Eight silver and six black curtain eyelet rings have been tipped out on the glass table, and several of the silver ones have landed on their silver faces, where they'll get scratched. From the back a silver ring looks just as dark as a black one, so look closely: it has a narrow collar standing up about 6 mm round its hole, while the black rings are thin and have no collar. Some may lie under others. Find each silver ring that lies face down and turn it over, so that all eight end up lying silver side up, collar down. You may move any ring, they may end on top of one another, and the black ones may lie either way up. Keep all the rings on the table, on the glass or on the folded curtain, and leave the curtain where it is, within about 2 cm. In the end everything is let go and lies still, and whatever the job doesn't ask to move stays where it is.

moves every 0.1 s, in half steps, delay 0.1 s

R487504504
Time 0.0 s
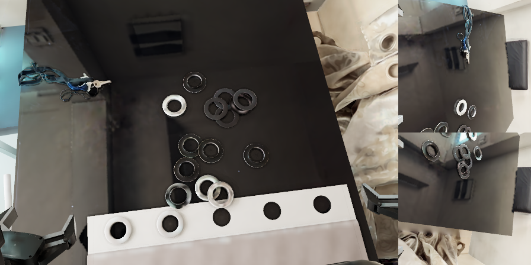C571 R588664287468562572592502539107e597627165 L426662269510558581599499488107e452631147

R475510506
R441520517498494500500e537502520
R415528523498492500500e551512538
R388534529498490500500
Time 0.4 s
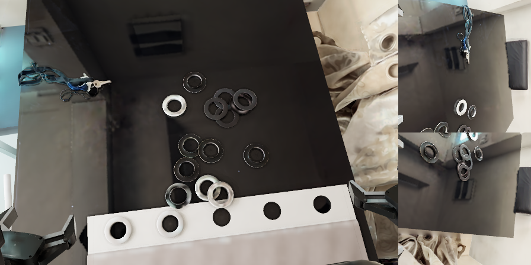C571 R581667290469562572592501539107e600629168 L426662269510558581599499488107e452631147

R374538531496492501500
R365534535497490504485
R363532537500490502485e493570594
R365532537498490502476e480568598
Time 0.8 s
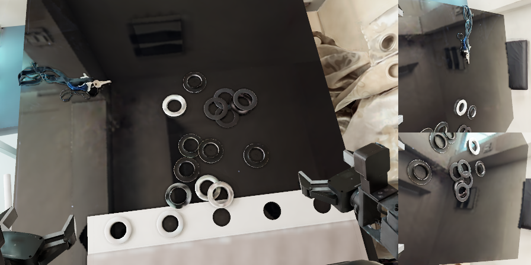C571 R557675296466564569590502543100e602640182 L426662269510558581599499488107e452631147

R365534537498488502485
R366534540500490502479
R367536536498492502486
R369540534498492500479
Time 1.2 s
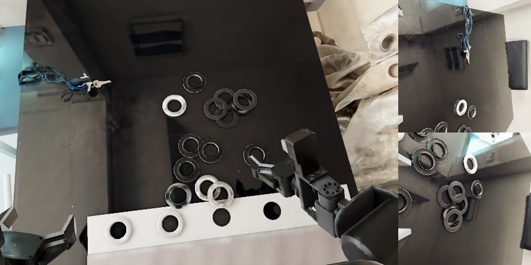C571 R532683303463566565588502548074e594652199 L426662269510558581599499488107e452631147

R371544536498492500486
R388550531498492502489
R405552526498492500495e467512566
R445546516e494504550
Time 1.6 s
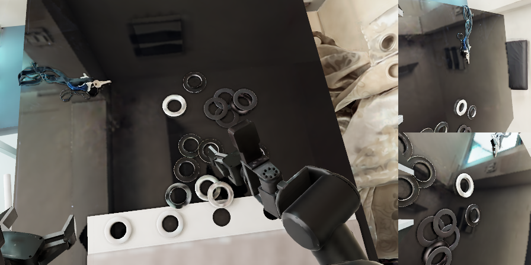C571 R508693309460567562586503552056e582658212 L426662269510558581599499488107e452631147

R476534510
R495520503
R498508500
hold
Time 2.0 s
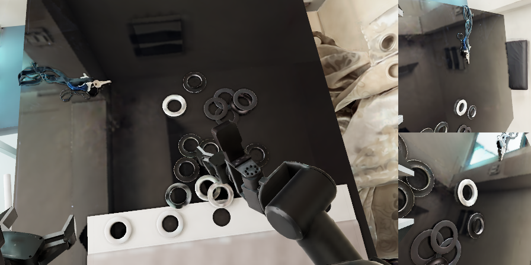C571 R503699311459568562585503553055e581658218 L426662269510558581599499488107e452631147

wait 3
R500514500498498500500
R502528502496498499500
R504536503
R503534505496500499500e515498519
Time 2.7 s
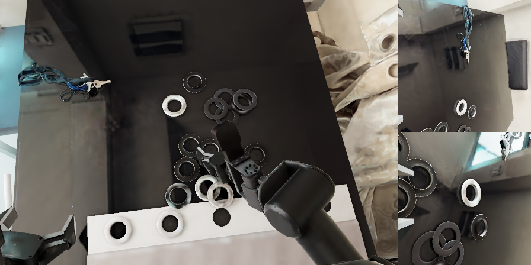C571 R503702312459568560584503554055e582658219 L426662269510558581599499488107e452631147

R502528500e519498521
R503516505
R498508500
R498504500
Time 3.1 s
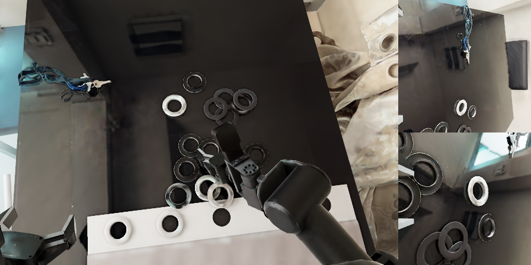C571 R504707312459569559584504554055e584658221 L426662269510558581599499488107e452631147

R500502500500500500475e514498512
R500500500500500500475e518496515
R502500502500500500483
R498500500500500500489
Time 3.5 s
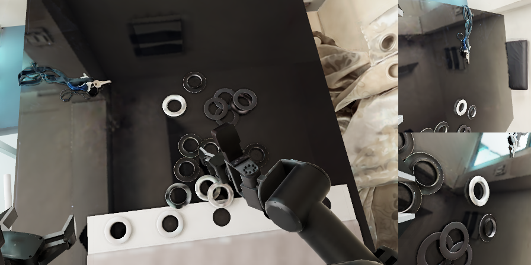C571 R504707312459569559584504554042e586657223 L426662269510558581599499488107e452631147

R500502498500500500489
R500502498500500500489
hold
hold
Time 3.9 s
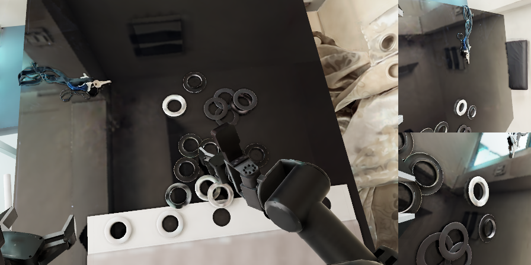C571 R503707312459569559584504554042e586657223 L426662269510558581599499488107e452631147

hold
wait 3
R502494500 L509500506499500494500
R502488500 L518500513498498486500
R500470500499500504490 L543498533495496469500
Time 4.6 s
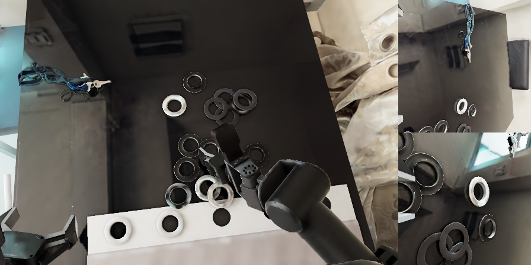C571 R503707312459569559584504554042e586657223 L427663269512558581599496489107e451633149

R500456502499500508490 L562498546493494456500e475566571
R502444502498502524490e529494494 L575490564496492449500e492584604
R504438503496500540490e543490483 L577496567492492446500
R510440504496500554490 L583490576495492443492
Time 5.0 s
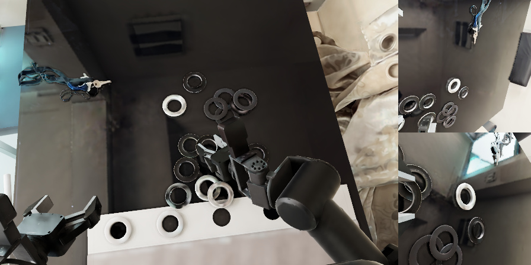C571 R502698312450564558583516554042e589657222 L441664277527558577593463495107e450646164

R508438503494502566490 L587488578495490441492
R512444500491502567490 L581494576493490440488
R514446502492502566490 L590502571488490435492
R514446502492502566490 L598506570486492433490e501506520
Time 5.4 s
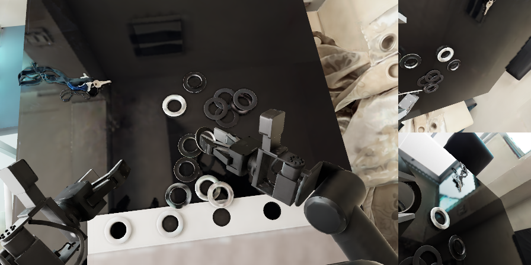C571 R502683312424536555564555553042e594655214 L458662292543547577571429504096e457657184

R510446502489500567490 L599508564488496435493e502504511
R510446504489500567490 L600510558487496439489
R509444506491502567490 L600508556487494441493
R508450503492502564490e484504499 L596502547491494444494e507502505
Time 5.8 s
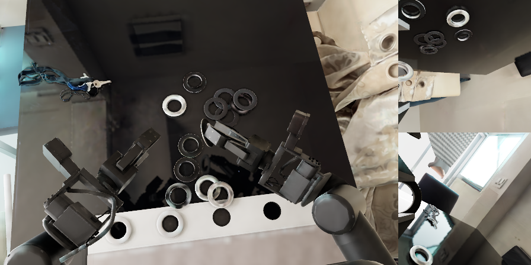C571 R504670312415498552528582550042e592655210 L476663305556531577532406514084e458658187

R506456503491502559490e489504508 L587502536492496448500e502500502
R502472500496498540490 L564506518491498464500
R498482500498500524490 L543506507494500477500
R500490502498500512490 L520500503498500489500e490500496
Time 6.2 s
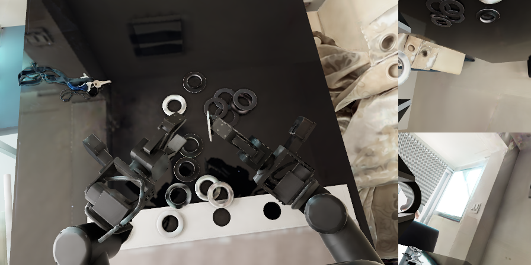C571 R505662312421470553497589546042e589656210 L491663312561516578501402520080e460658188

R498496500e507500507 L508502501e483500495
Re511498508 L503500496
hold
hold
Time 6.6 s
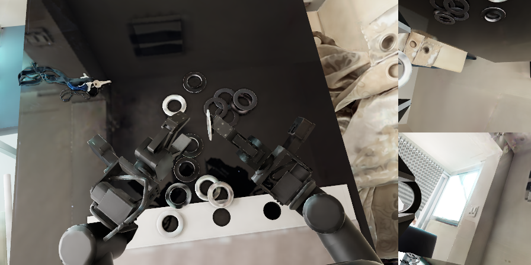C571 R505661312422468554494589545042e589656211 L492663312561515578498402521080e459658188

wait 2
L520498503
L538496506
L547494507e496500501
L545492509e482500501
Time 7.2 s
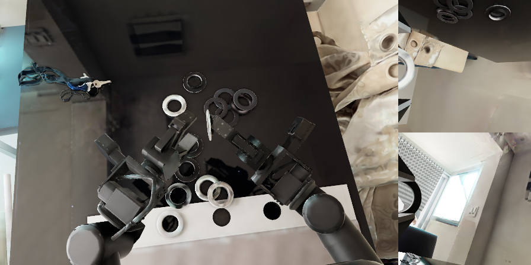C571 R505661312422468554494589545042e589656211 L497663313561515578497402521080e461658188

L538496504
L526496502
L512498502e471500502
L506498503e455498501
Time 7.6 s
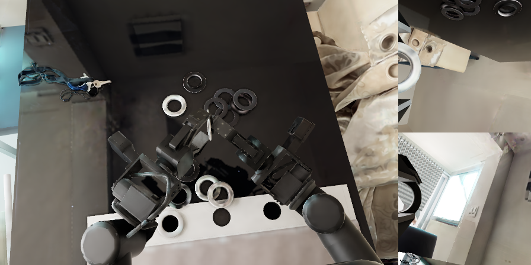C571 R505661312422468554494589545042e589656211 L503663314561515578498402521080e459658188

L506498499500502500472
L504496501500500500472
L502498502502500500480e475498504
L500500502502500500488e475498504
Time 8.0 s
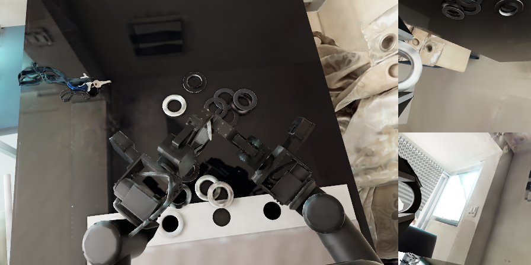C571 R505661313422468554494589545042e589656211 L503662314561515578497402521065e454658188

L500500500500502500488
L500500500500500500488
hold
hold
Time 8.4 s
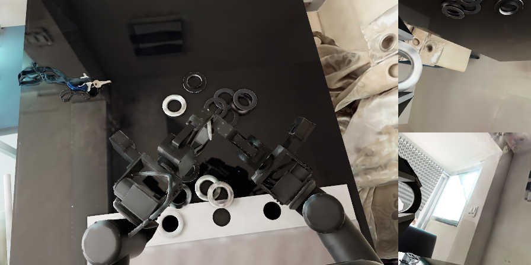C571 R505661313422468554494589545042e589656211 L503662314561515578497402521065e452658189

R500500500500500500514
R500500500500500500513
R508500501500500500510 L492500499e457494503
R516502502e529494511 L484500499e443492505
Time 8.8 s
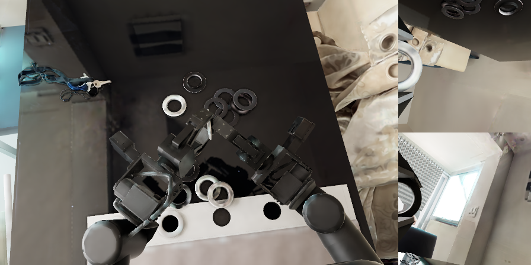C571 R505661312422468553494589545052e590656211 L503663314561515578497402521065e450657189

R521518497502502490500e541490509 L464508498500504510490
R518534489503500478500 L447514500501504520490
R497546479504500462500 L428528507504506541490
R477554476504502446500 L424536508505510556490
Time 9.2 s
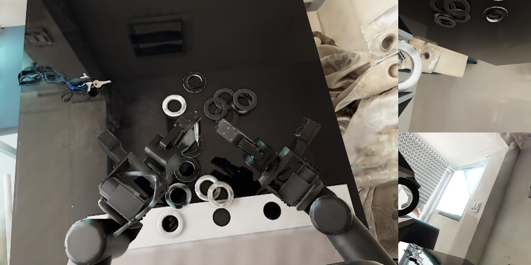C571 R507666311419476553504588546053e596654212 L495666313561522576509403521065e438655190

R464550472507502440500 L423540514506512562490
R462546472508500436500 L427544515506514566490
R462544474508500436500 L428550517506512568490
R461542476508500436500 L433554516506512568490
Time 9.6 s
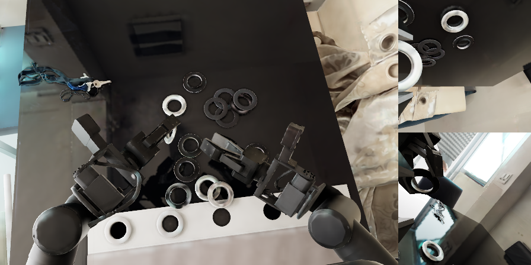C571 R501678306417512554543575550053e599653211 L480675316552545573552416515065e424650196

R459542477508500436500 L441558515504514567490
R457540479510500437500e464516525 L441560515504514567490
R458540481510498439500e447522528 L447562516504514565490
R458542483508500438500 L451568515504514567490
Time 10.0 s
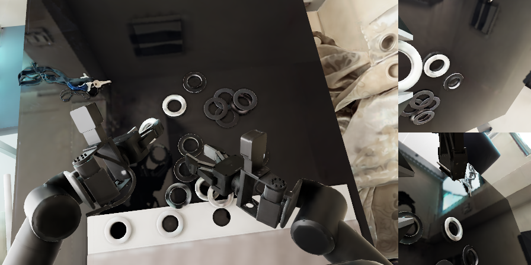C571 R494689301432547556574543552053e596654216 L466688319531564571587451506065e416646203

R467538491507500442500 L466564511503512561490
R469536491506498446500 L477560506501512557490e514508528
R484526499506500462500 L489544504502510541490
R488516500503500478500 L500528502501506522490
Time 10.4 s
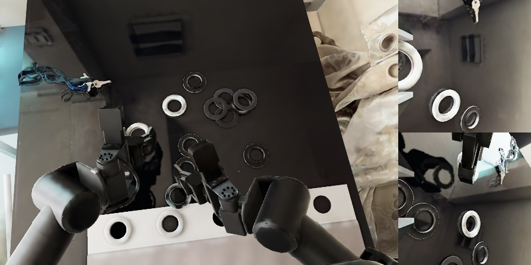C571 R489698299457568559584507554053e583658222 L459700321507571570600493497065e416646209

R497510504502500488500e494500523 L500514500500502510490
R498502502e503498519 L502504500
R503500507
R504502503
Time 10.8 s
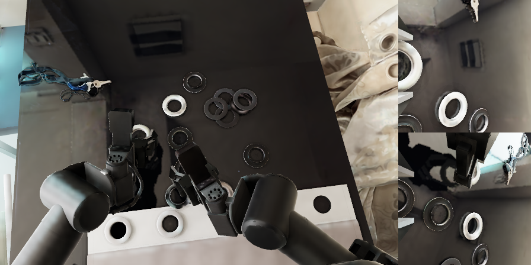C571 R487699298461570560584501554053e580658226 L458703321503571571600500496065e417646211

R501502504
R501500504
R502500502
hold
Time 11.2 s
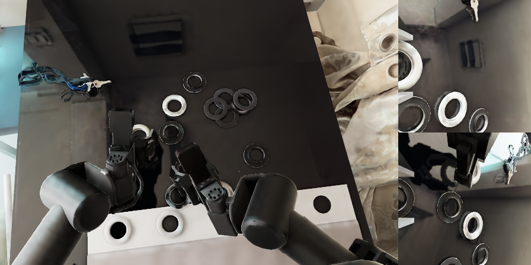C571 R488700299462570560584500554053e580658226 L458703321503571571600500496065e417646211

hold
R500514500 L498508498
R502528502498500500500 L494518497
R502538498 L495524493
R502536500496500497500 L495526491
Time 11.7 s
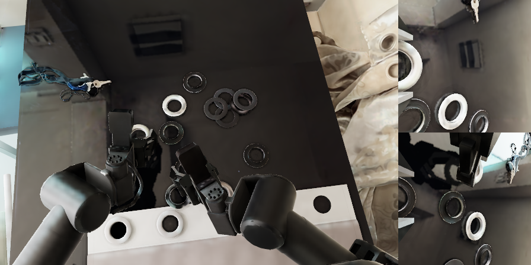C571 R488703299462571560584501554053e581658226 L458705321503570571600500496065e417647211

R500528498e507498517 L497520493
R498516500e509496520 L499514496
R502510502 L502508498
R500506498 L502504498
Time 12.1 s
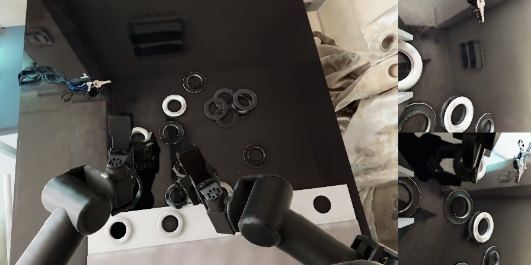C571 R488707299462572559584501554053e581658228 L457708321503571571600500496065e417647210

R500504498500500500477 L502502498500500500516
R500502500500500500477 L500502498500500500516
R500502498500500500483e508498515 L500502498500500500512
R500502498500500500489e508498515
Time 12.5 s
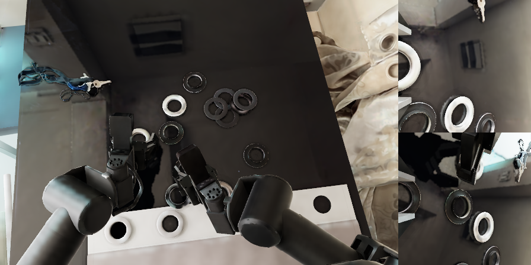C571 R488708299462571559585501553042e582658229 L457708321503570571600500496078e417647210

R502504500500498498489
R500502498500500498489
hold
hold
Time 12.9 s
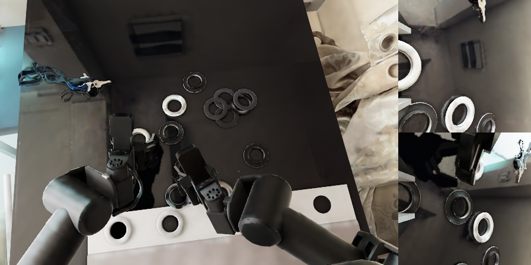C571 R488708299462571559584500554042e582657230 L457708320503571571600500496079e417647210

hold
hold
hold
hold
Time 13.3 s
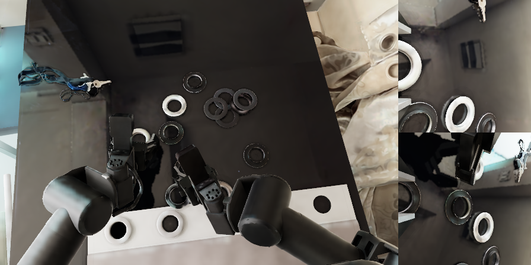C571 R488708299463571559585500553042e583657230 L457708320503571571600500496079e417647210

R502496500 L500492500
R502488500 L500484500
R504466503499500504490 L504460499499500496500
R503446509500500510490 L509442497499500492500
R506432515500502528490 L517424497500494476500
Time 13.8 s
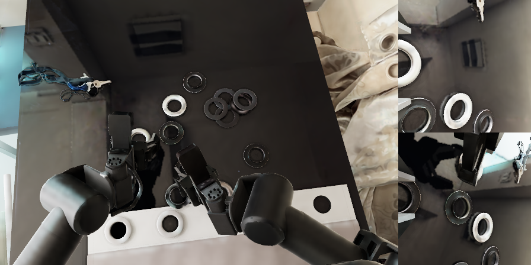C571 R488704299461572558584502554042e584657230 L458704320504571570600498496079e416646209

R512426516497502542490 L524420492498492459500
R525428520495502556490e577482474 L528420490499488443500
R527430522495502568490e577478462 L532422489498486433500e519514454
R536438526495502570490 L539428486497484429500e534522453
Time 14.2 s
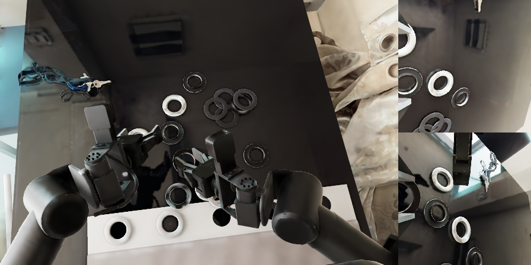C571 R489690301438556555578533554042e595655226 L465688318524568569594465502079e416646205

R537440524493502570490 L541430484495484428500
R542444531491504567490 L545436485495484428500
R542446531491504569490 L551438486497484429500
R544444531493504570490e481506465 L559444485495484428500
